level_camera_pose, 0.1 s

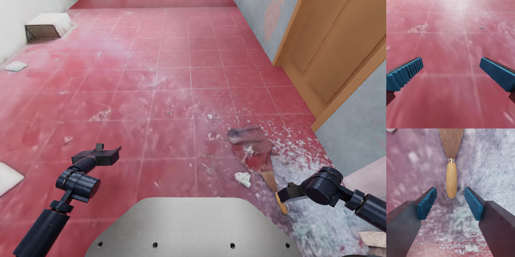R 446 830 217, 0 100 2, 99 0 17, 46. L -418 726 436, -2 64 77, 100 -1 3, 92. Base. Camera 918, 0 79 61, 100 0 0
R611707304500600502599500517046 L396682359498564577600499503092 B500500500

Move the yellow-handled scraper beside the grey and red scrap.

R612700304500600502599500517045 L396681359499564577600499503092
